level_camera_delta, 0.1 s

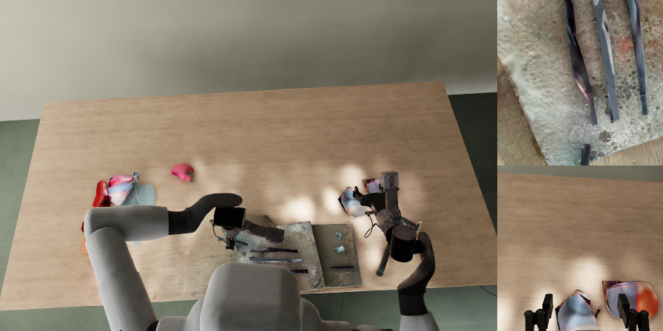R 365 1111 457, -7 55 83, 99 -2 10, 71. L -68 1231 326, 0 100 -1, -19 -1 -98, 7. Camera 1304, -1 90 44, 100 1 0

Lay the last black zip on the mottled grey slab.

R500500500 L538501502500494499493
